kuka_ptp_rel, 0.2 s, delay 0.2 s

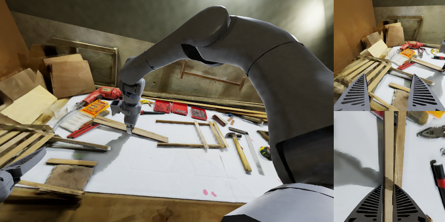R joints 60 -8 -144 -79 109 -45 2, 574 -127 28, 19 -8 -98, 84 -50 21, 25. L joints 104 21 -22 -175 -55 56 36, 381 239 208, 87 0 -50, 0 -100 0, 119. Base. Head -26 41. Camera 51 0 617, 68 -42 -61, -37 -90 21

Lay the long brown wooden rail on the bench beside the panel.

R: PTP_REL {A1 0.00, A2 0.00, A3 0.00, A4 0.06, A5 -0.03, A6 0.00, A7 0.01}
R: GRIP(17.3)
